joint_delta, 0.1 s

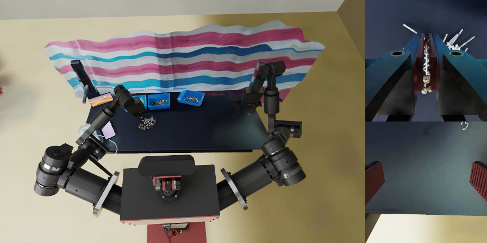R joints -69 60 125 -111 45 143 16, 439 -434 143, -1 0 -100, 1 -100 0, 86. L joints 40 91 -72 -84 -31 106 -68, 486 173 38, 11 -19 -98, 20 -96 21, 4. Camera -195 -32 1288, 45 -3 -89, -4 -100 1

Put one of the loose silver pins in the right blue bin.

L495499496493498509495496
